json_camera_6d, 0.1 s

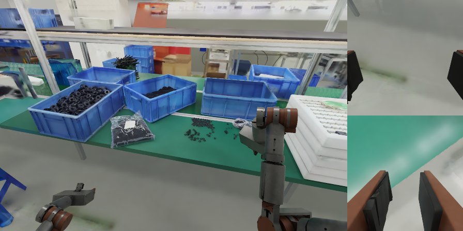R 367 163 702, 38 56 73, 64 41 -65, 23. L -458 397 863, -1 18 98, 100 -1 1, 72. Base. Camera 633, 0 -85 -53
{"right": {"position": [0.367, 0.163, 0.702], "rotation": [0.664, -0.719, 0.207, 0.642, 0.406, -0.650], "gripper": 0.023}, "left": {"position": [-0.458, 0.397, 0.863], "rotation": [-0.010, -0.984, 0.177, 1.000, -0.008, 0.011], "gripper": 0.072}, "base": [0.000, 0.000, 0.000]}

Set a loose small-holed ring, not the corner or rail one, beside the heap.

{"right": {"position": [0.367, 0.163, 0.702], "rotation": [0.664, -0.719, 0.207, 0.642, 0.406, -0.650], "gripper": 0.022}, "left": {"position": [-0.458, 0.397, 0.863], "rotation": [-0.010, -0.984, 0.176, 1.000, -0.008, 0.011], "gripper": 0.072}, "base": [0.009, 0.000, 0.020]}
